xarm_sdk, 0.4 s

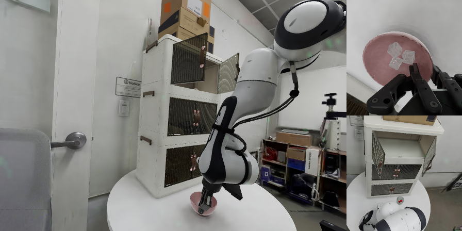R 534 117 50, 31 4 -95, -64 75 -17, 26. Camera 148 564 442, 82 -57 -2, -57 -82 7
arm.set_servo_cartesian([534.0, 117.0, 50.3, -169.6, 14.8, -136.6])
arm.set_gripper_position(246)

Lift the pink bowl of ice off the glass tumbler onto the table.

arm.set_servo_cartesian([524.3, 111.7, 82.5, -170.0, 13.5, -134.7])
arm.set_gripper_position(251)
